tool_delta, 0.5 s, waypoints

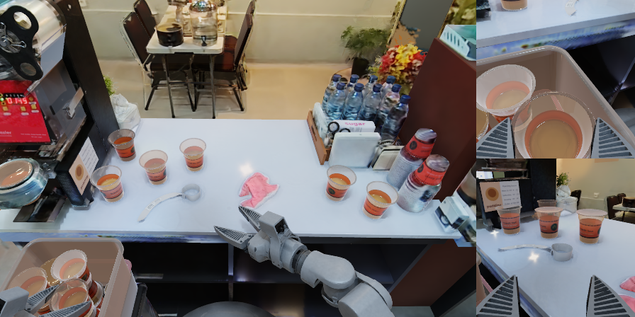R -9 703 495, -67 32 67, 70 0 71, 86. L -431 815 319, 29 66 69, 93 0 -38, 97. Camera 787, 1 68 73, 100 -2 0

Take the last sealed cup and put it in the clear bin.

R501500500500501500501 L494497505501500501497
